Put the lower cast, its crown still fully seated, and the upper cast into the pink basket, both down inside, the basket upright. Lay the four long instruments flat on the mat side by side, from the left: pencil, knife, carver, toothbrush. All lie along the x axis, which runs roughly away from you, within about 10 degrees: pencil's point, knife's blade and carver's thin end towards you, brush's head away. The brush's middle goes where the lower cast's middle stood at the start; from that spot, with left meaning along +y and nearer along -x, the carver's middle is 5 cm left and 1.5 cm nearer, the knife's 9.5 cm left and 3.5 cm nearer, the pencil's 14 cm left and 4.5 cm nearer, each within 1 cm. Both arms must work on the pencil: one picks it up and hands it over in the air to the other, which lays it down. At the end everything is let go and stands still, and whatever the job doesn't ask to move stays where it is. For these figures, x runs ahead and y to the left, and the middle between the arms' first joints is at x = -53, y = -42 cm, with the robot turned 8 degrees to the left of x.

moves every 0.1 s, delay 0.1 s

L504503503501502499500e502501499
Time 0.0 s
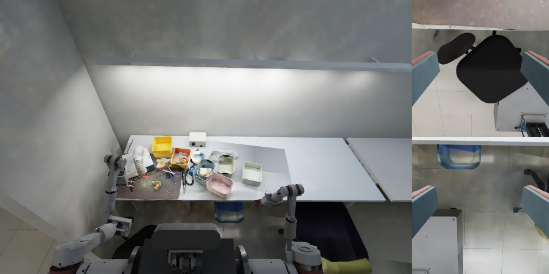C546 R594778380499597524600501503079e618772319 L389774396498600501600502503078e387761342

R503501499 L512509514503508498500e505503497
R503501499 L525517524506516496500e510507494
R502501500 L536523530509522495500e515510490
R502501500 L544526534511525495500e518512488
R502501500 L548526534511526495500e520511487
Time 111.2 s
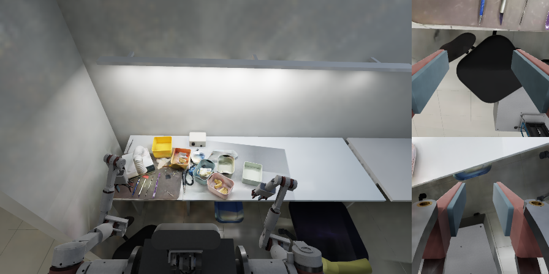C546 R585780394492598520595513472029e586772329 L388773396498600501600502504064e382760342

R478500527497516506500e488489517
R476500527496517506500e488488518
R475500527495518506500e488487519
R473500527495518506500e487486519
R472499527495518505500e486485519
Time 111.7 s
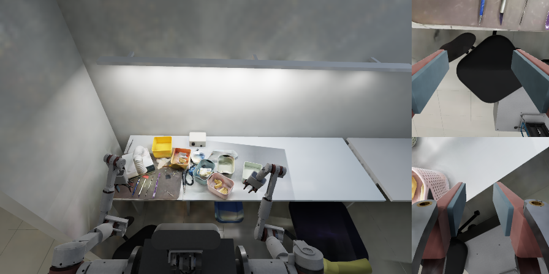C546 R573780408487598516578520441029e580766338 L388773396498600501600502504064e382760342

R471499527495518504500e486484519
R470498526495518504500e486483518
R470498524494518503500e486483518
R470498522494519502500e487482517
R470498521495519502500e487483516
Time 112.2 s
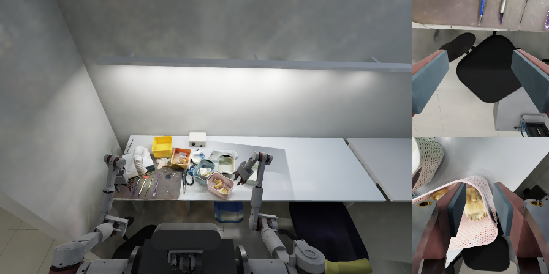C546 R558780421485598511550517415029e573758347 L388773396498600501600502504064e382760342

R470498519495518501500e487482515
R471498517495517501500e487482514
R473498516495517500500e487482513
R474498514496517499500e488482512
R475498513496516499500e488483511
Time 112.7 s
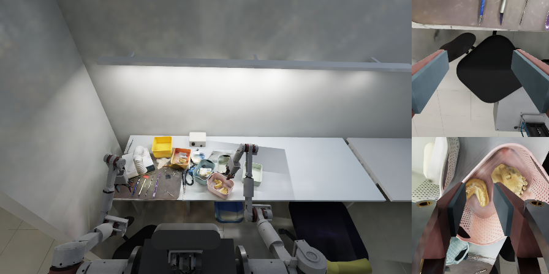C546 R543780430486599506517509402029e567749354 L388773396498600501600502504064e382760342

R477499511496515499500e489483510
R479498510497514499500e490484509
R481498508498513498500e491486508
R483499507498512498500e491487507
R485499506498511498500e492487506
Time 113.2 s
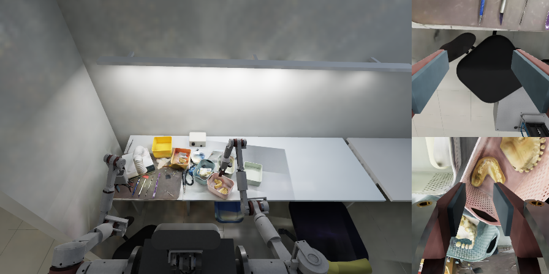C546 R532779435490599504489503401029e561741359 L388773396498600501600502504064e382760342

R487499504498510499500e493489505
R490499503499508499500e495491504
R492500503499506499500e496493503
R495500502499504499500e497494503
R497499501e498496501
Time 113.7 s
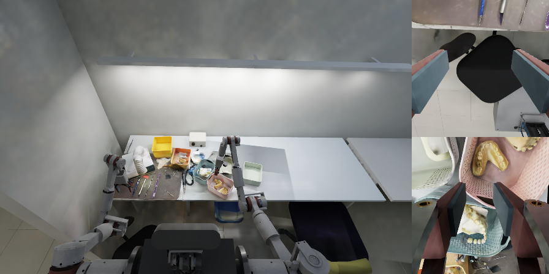C546 R527779437493600502474500403029e559736361 L388773396498600501600502504064e382760342

Re499499500
hold
hold
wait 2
R500500500500501500471
R500500500500501500471
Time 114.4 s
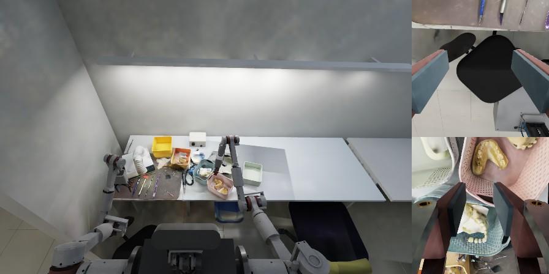C546 R526779437493600502473500404024e558735361 L388773396498600501600502504064e382760342

R500500500500500500482
hold
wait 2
R500506500
R501512499
R502514498
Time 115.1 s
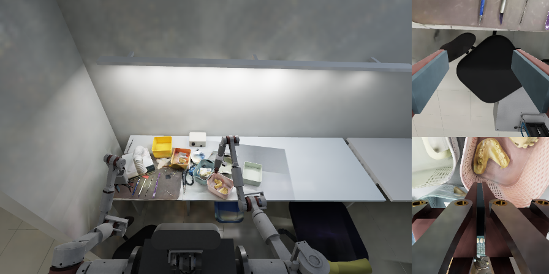C546 R526780438493600503473501404000e558736361 L388773396498600501600502504064e382760342

R502513498
R501509499
R501508499
R501509499
R501509499
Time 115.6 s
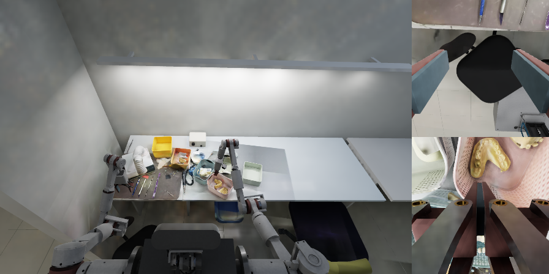C546 R526786437493600502473500404000e558739359 L388773396498600501600502504064e382760342

R502508499
R502508499e507505499
R501507499e507504500
R502506500
R501505500
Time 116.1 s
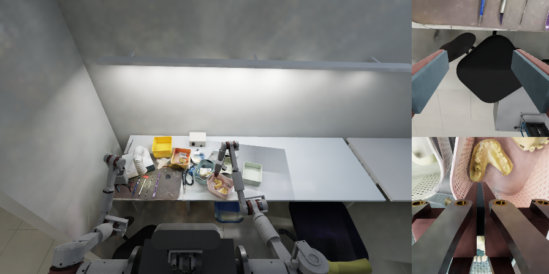C546 R527789437493600503473501404000e560741359 L388773396498600501600502504064e382760342

R501505499
R501505499
R500504500
R500504500
R500504500
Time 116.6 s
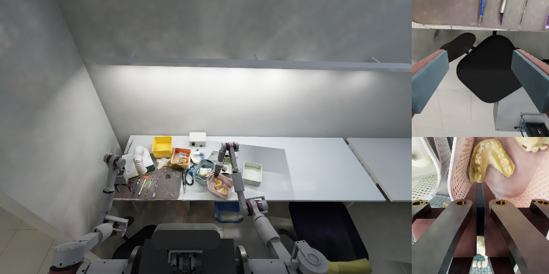C546 R527792436493600503473501404000e561742358 L388773396498600501600502504064e382760342

R500503500
R500502500
R500502499
R501503499
R501503500
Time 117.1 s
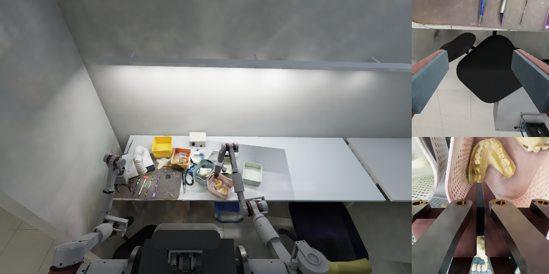C546 R527793436493600502473500404000e561742358 L388773396498600501600502504064e382760342

R500503500
R500503500e506501501
R500502500e506501502
R502502501
R501502500
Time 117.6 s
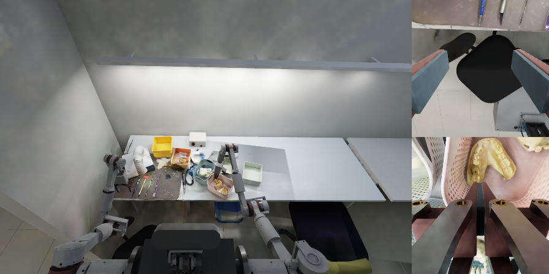C546 R527795436493600502473500404000e562743358 L388773396498600501600502504064e382760342

R501503500
R500502500
hold
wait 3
R500502500
R500503500
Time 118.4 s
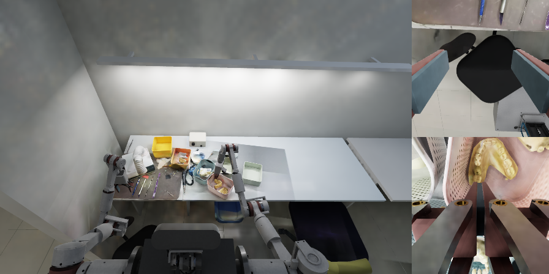C546 R527795436493600503473501404000e562743358 L388773396498600501600502504064e382760342

R500504500
R500503500
R500503500
R500503500
hold
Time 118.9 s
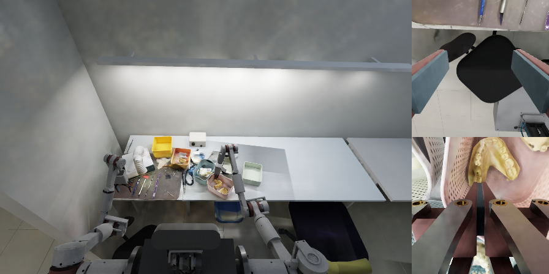C546 R527797437493600503473501404000e562743357 L388773396498600501600502504064e382760342

R500501500
R500502500
R500503500
R500503500
R500502500
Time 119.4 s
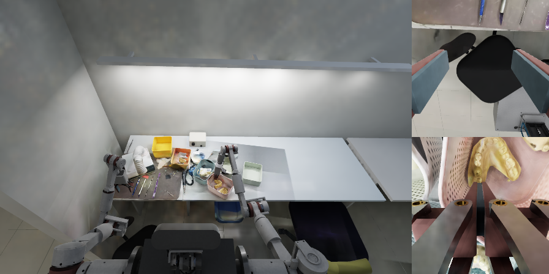C546 R527798437493600503473501404000e562744357 L388773396498600501600502504064e382760342

R500502500
R500503500
R500503500
hold
hold
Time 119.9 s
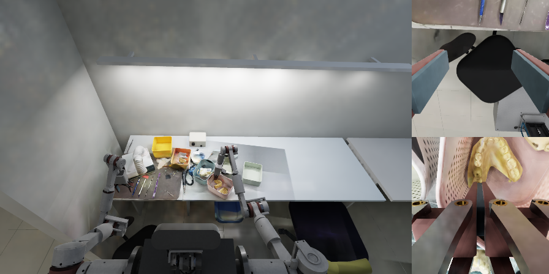C546 R527799437493600503473501404000e562744357 L388773396498600501600502504064e382760342

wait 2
R500501501
R500502501
hold
R500502500
R500503500
R500503501
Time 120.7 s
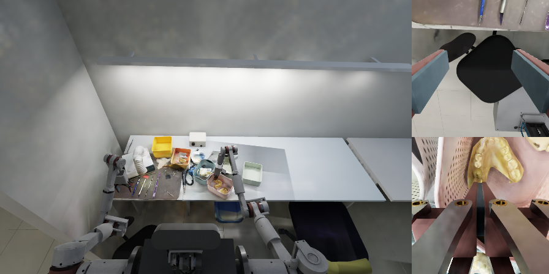C546 R526800437493600503473501404000e562744357 L388773396498600501600502504064e382760342

hold
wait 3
R501501500
R501502499
hold
hold
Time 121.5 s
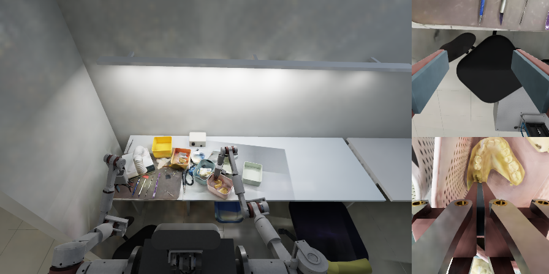C546 R527801437493600502473500404000e562744357 L388773396498600501600502504064e382760342

hold
hold
hold
hold
R501500500
hold
R502500500
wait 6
R501499499
hold
hold
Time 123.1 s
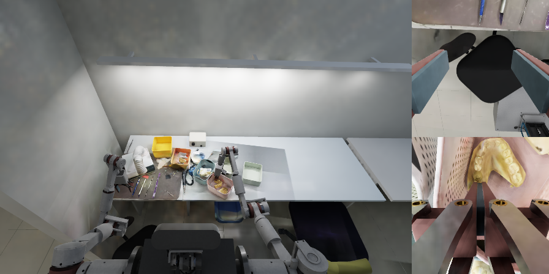C546 R527801437493600503473501404000e563745356 L388773396498600501600502504064e382760342

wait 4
R500499500
R501499500
R501500499
R501500499
hold
hold
hold
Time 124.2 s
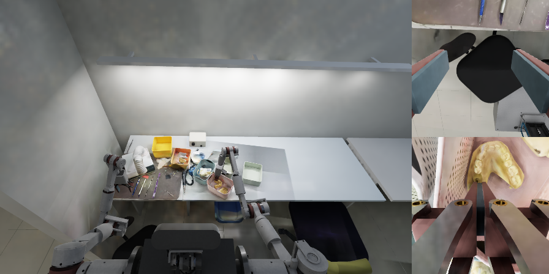C546 R528801436493600503473501404000e563745356 L388773396498600501600502504064e382760342

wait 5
R501498500
R501496500
R501497500
R502499500500501500500
R502500500
R502500500
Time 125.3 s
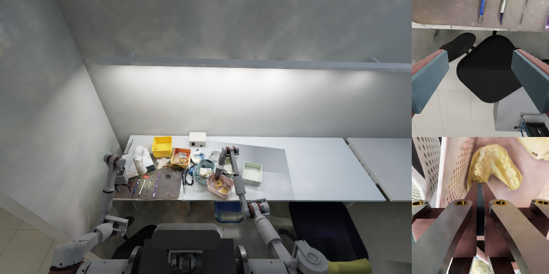C546 R529800436493600503473501404000e563745356 L388773396498600501600502504064e382760342

R502500500
R502500500
hold
hold
hold
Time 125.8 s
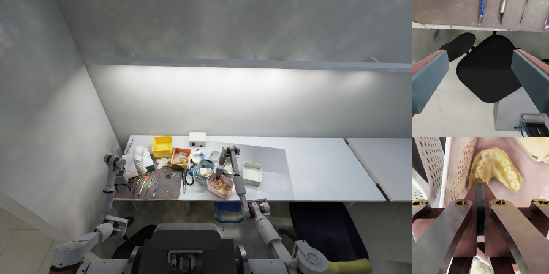C546 R529800436493600503472501404000e564745356 L388773396498600501600502504064e382760342

hold
hold
R501501500
R501501500499500499500
R500501500
R500501500
R501502500
hold
R500502499
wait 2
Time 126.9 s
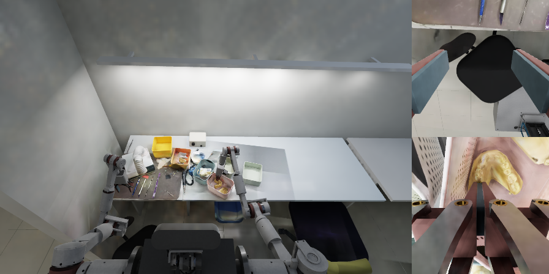C546 R530801436494600502472500404000e564745357 L388773396498600501600502504064e382760342

hold
hold
hold
R500501500
hold
R500501500
R500502500
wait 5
R500499500
R500497500
R500496500
R500495500
R499494501
R498493501
R498495501
R498498501
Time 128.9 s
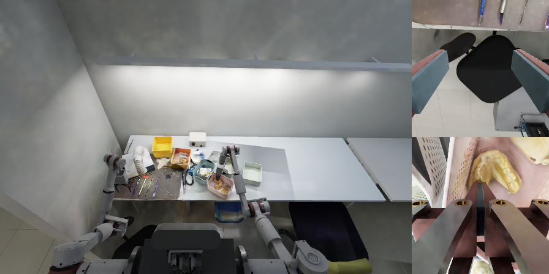C546 R530799436494600502472500404000e564744357 L388773396498600501600502504064e382760342

R497499501
R497499501
R498499500
R498499501
R497498501
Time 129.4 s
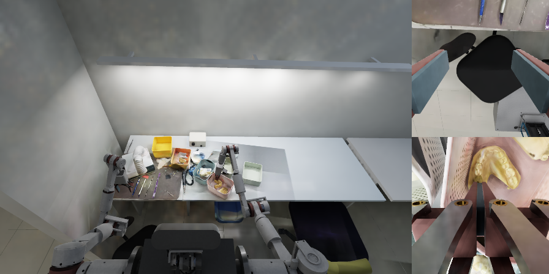C546 R529799436494600501472500404000e563744357 L388773396498600501600502504064e382760342

R498498501
R499499501
R499499500
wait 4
R501501500
R502502500
R502502499
R502501499
R502501500
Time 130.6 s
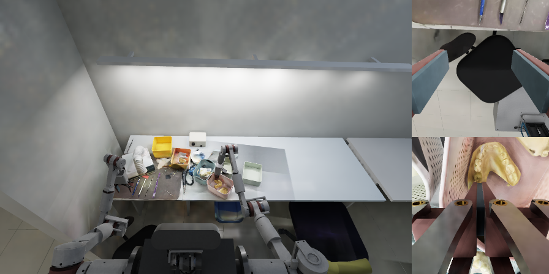C546 R528799436494600501472500404000e563743358 L388773396498600501600502504064e382760342

R502502500
R502502499
R502502499
R502502500
R501502500
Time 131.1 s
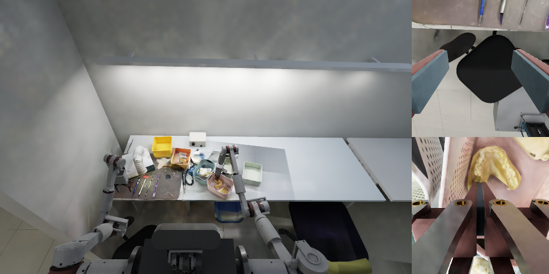C546 R529799436494600501472500404000e563744357 L388773396498600501600502504064e382760342

R500502499
hold
R500502500
R500502501
R500502500
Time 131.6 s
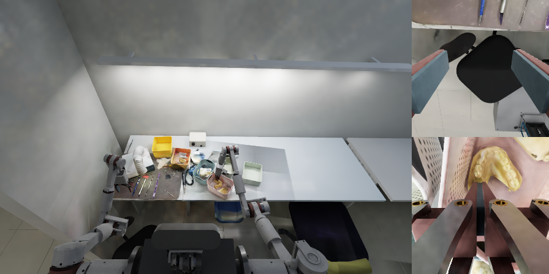C546 R529800436494600502472500404000e563744357 L388773396498600501600502504064e382760342

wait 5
R501501500
R501502500
R500502500
hold
hold
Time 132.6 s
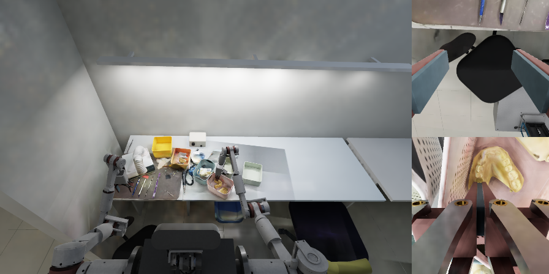C546 R529801436494600502472500404000e563745357 L388773396498600501600502504064e382760342

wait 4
R500497500
R500495500
R500493500
R500492500
R499489501
R499487501
R499489501
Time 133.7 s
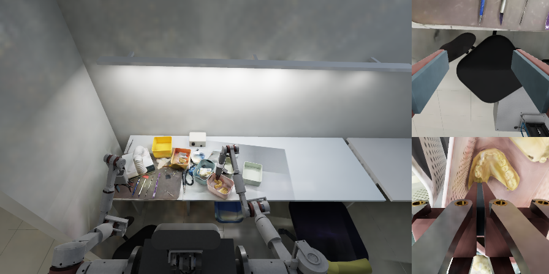C546 R529797436494600501472500404000e563744357 L388773396498600501600502504064e382760342

R499495501
hold
hold
hold
R497501495
R495502492
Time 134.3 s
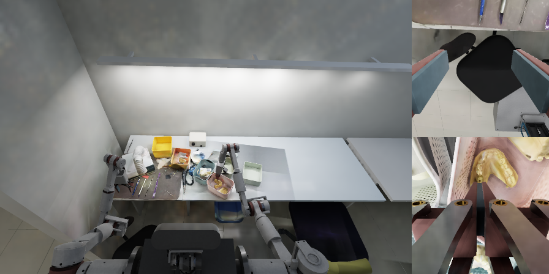C546 R529795436494600502472500404000e563743358 L388773396498600501600502504064e382760342

R494502491
R495501492
R496501493
R496502494
R496502494
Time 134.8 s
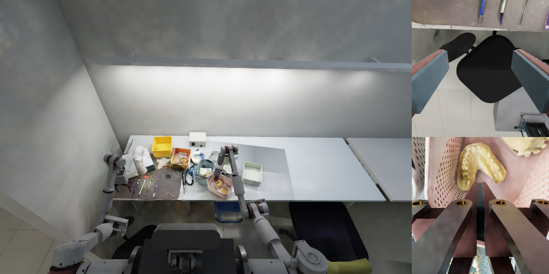C546 R527796432494600502472500404000e562746355 L388773396498600501600502504064e382760342

R496501494
R497501495
R497501496
R498501496
R498500497e505503500
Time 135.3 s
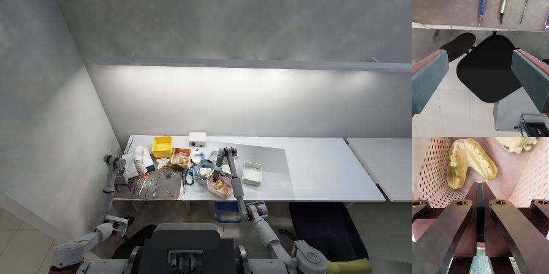C546 R525796430494600502472500404000e561747354 L388773396498600501600502504064e382760342

R498500498e506502500
R500501498
R499501498
R499500498
R499500498
